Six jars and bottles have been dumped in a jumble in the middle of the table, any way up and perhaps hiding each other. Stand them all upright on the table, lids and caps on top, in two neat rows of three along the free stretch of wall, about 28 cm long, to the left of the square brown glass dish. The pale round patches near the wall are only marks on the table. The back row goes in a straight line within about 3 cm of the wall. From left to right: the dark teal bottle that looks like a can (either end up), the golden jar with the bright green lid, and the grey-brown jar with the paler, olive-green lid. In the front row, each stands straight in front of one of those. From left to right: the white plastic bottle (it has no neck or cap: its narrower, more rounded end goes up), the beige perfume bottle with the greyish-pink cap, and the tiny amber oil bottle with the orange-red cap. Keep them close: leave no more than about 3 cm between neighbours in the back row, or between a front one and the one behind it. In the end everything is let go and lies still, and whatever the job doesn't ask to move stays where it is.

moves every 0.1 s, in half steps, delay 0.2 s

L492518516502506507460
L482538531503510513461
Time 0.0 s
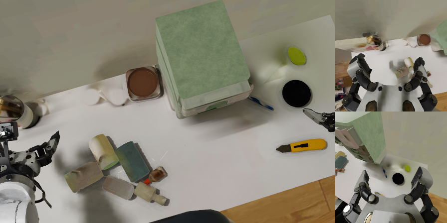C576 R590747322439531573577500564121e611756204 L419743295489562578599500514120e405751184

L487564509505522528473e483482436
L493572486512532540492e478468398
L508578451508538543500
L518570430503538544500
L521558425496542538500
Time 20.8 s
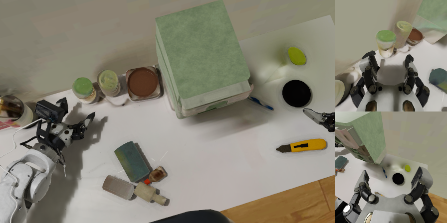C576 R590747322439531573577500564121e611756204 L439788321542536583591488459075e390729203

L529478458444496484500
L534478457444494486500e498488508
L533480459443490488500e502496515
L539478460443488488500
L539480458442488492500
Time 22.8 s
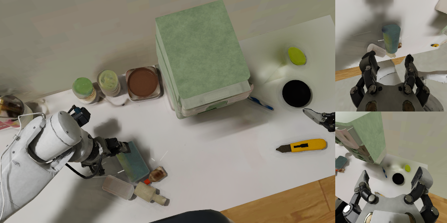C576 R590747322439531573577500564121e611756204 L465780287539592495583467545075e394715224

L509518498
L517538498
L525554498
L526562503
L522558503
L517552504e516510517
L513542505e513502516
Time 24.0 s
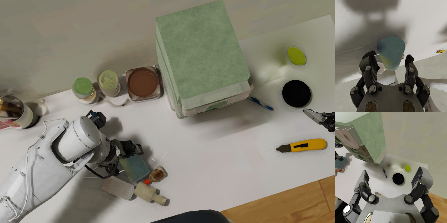C576 R590747322439531573577500564121e611756204 L472799288539592495583467545075e400722228

L500502500502500500460e499490504
L498502500501500502460
L498502500500500502460
L498502500500500502460
hold
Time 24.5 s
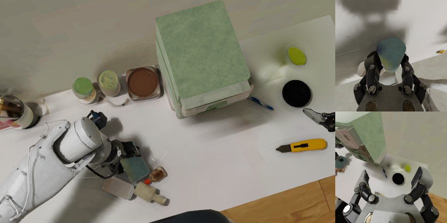C576 R590747322439531573577500564121e611756204 L472800288539592496583467545053e400721229

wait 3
L495474497
L489448495
L467428516518500501490
L445424538536502505490
L437444546548502512490e453462449
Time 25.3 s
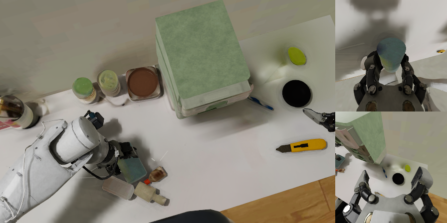C576 R590747322439531573577500564121e611756204 L470795288537593497584468544053e398718227

L445464548556504514490e460476445
L444478543557504519490
L442484541555502520490
L447488540554502524490
L444490542551500525490
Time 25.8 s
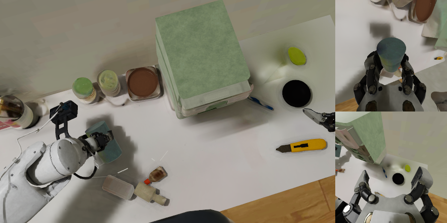C576 R590747322439531573577500564121e611756204 L453783301524588541589464526053e388713214

L447492540549500527490
L444494542550498529490
L446498542548496529490
L444504542546494530490
L443506547545490534490
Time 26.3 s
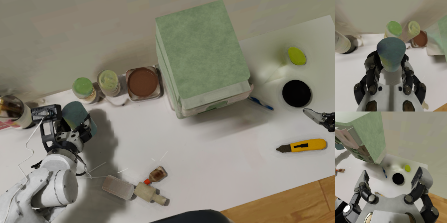C576 R590747322439531573577500564121e611756204 L437779314502561579597480512052e386716206

L443512547543488534490
L453526546529492524490e529556516
L460538545517494515490e531550516
L475534535509496506490
L490530522
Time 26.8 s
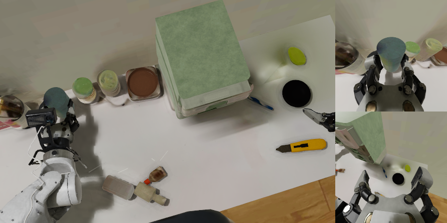C576 R590747322439531573577500564121e611756204 L424781325484527595599502516052e391726209

L499512512
L500500506
L501496504
L501496504
L501494504
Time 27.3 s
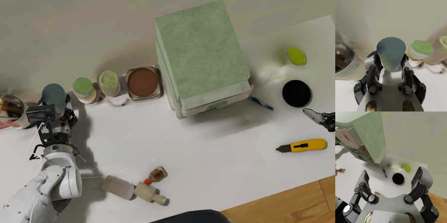C576 R590747322439531573577500564121e611756204 L421786329482524595598504517052e394731211

L501494502
L501496502
L501496502
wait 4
L500504498
L500510498
L501512496
L499512498
L499510498
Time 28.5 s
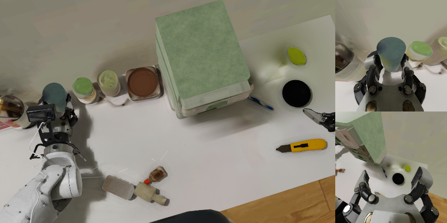C576 R590747322439531573577500564121e611756204 L422786329483524596598503517052e394731211

L499510498
L498512500
L498512500
L499512498
L499512498
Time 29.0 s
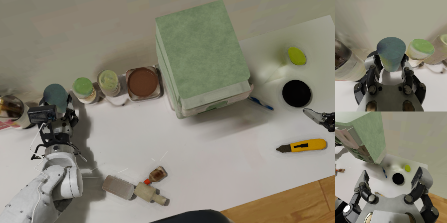C576 R590747322439531573577500564121e611756204 L422788329483524596598503517052e395732212

L497514497
L500500500500500500490
hold
hold
hold
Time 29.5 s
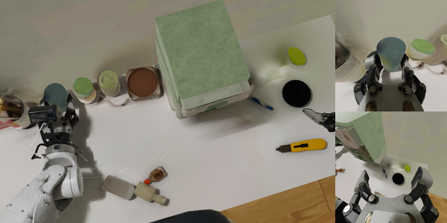C576 R590747322439531573577500564121e611756204 L422788330483523596599503517052e396733212

L496502499
L498502500500500500514
L498502500500500500511
L498502500500500500509
hold
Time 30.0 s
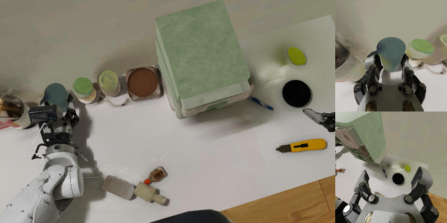C576 R590747322439531573577500564121e611756204 L422788330483523596599503517057e395733212

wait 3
L501478488
L504454476
L509430463492504515500
L513420456484506529500
L515432456478510540505
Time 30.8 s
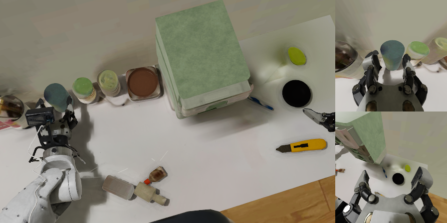C576 R590747322439531573577500564121e611756204 L422783326482524595598506517062e392728210

L517454459472514546505
L515470458469518548500e484424513
L515478458469518548500e492430515
L513492456468518545500
L517496457466522545500
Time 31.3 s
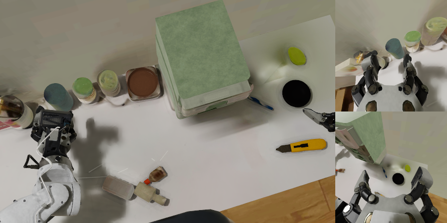C576 R590747322439531573577500564121e611756204 L425772315480540589589546500066e386709211

L520500460466526543500
L522502460467526541500e506462516
L524504461467528541500e509474515
L529504460465530539500
L532502463466532537500
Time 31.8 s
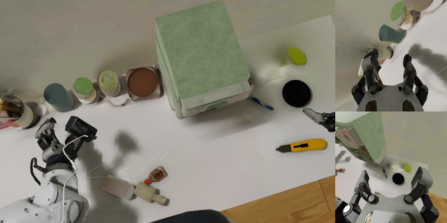C576 R590747322439531573577500564121e611756204 L429774303477558578560571464066e387694216

L534502465466532535500
L535504468465534532500
L535502468465538532500
L535500470465540530500
L537502468466540529500e529478530
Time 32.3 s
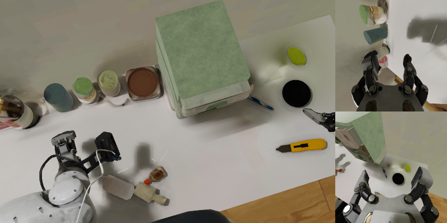C576 R590747322439531573577500564121e611756204 L437777293477575562521566428066e392685224

L536502472466540527500e529480530
L538502472465542524500
L540500473464542520500
L542502472463542517500
L555504462460530511500
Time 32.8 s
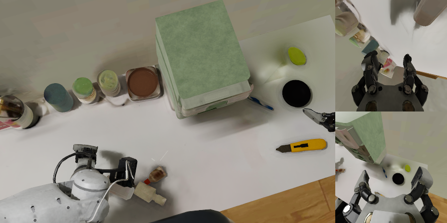C576 R590747322439531573577500564121e611756204 L446780282477588542476537410066e401678232

L568506453456518503500
L569504458468508498500e544508538
L561504464482500498500e535514532
L547506469490500499500
L534504480
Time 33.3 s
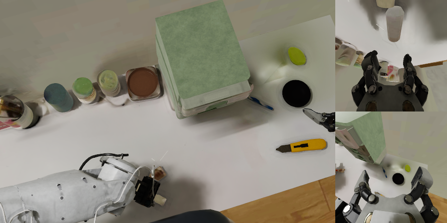C576 R590747322439531573577500564121e611756204 L461781270478597514458504409066e412676240

L517502490
L507502496
hold
hold
hold
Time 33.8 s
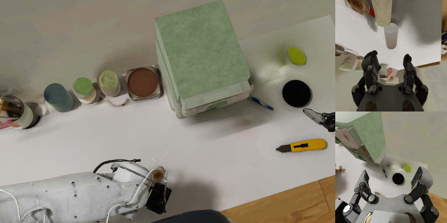C576 R590747322439531573577500564121e611756204 L466782267479597511458501409066e416677244

hold
L500520498
L500540498
L501558494
L501564496
L500560494
L499552496
L499542496
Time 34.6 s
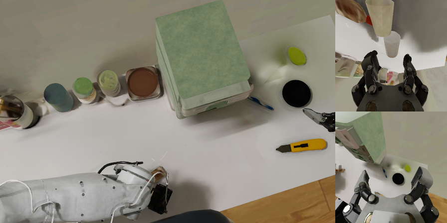C576 R590747322439531573577500564121e611756204 L467793267479597512457502410066e418684246

L499536496e497534503
L500526498e496528501
L500520498
L500508500498502500460
L499504498498502500460
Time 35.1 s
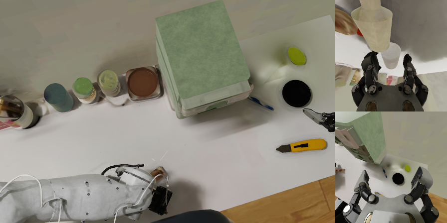C576 R590747322439531573577500564121e611756204 L467802266478597512457501410066e419692248

L498502500500500500460
L498500500500500500460
L498500500500500500460
L498500500500500500460
hold
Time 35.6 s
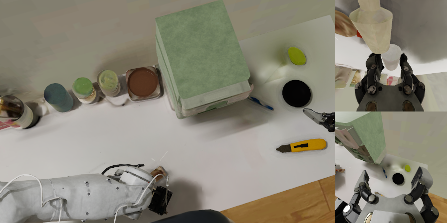C576 R590747322439531573577500564121e611756204 L467803266479597511457501410046e418692248

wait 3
L500476500
L500450500
L486434523514490493490
L471432542526478486490
L464452545535468478490
L467472541538466472490e418512434
